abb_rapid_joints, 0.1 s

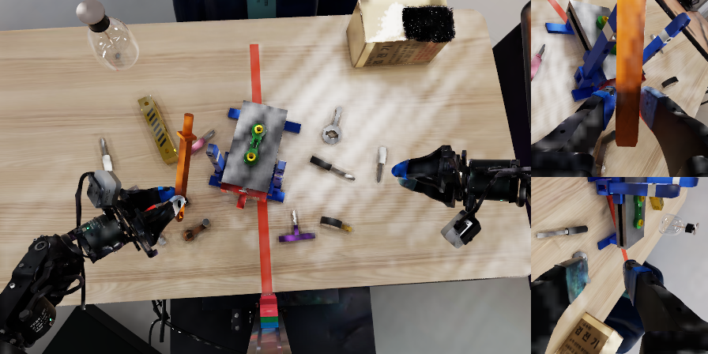R joints 33 69 -58 68 -42 -15 65, 274 -220 181, 23 80 -56, 22 52 83, 28. L joints 3 -55 30 82 -64 -44 2, 264 136 148, 50 -81 -31, -64 -59 50, 20. Camera 154 1 750, 22 -2 -98, -5 -100 1
T_ROB_R: MoveAbsJ [33.3,69.5,-57.6,67.7,-42.4,-14.8,65.4], vmax, fine, tool0;
T_ROB_R: g_MoveTo 28.2;
T_ROB_L: MoveAbsJ [3.1,-55.4,29.8,81.7,-64.1,-44.3,2.0], vmax, fine, tool0;
T_ROB_L: g_MoveTo 19.9;

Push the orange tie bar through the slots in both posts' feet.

T_ROB_L: MoveAbsJ [4.5,-57.9,32.8,88.2,-59.5,-42.7,-1.5], vmax, fine, tool0;
T_ROB_L: g_MoveTo 0.0;
